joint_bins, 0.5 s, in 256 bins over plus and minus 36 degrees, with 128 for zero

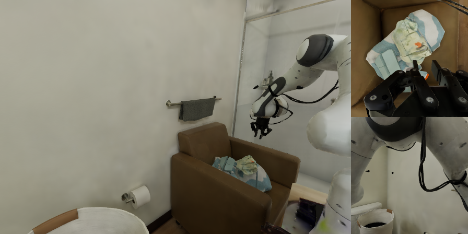R joints -74 38 15 -104 -18 155 -126, 363 -624 79, 14 -25 -96, -97 17 -19, 30. Camera 131 530 458, 64 -73 -24, -75 -66 1

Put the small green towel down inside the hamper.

145 144 108 124 144 156 185 144
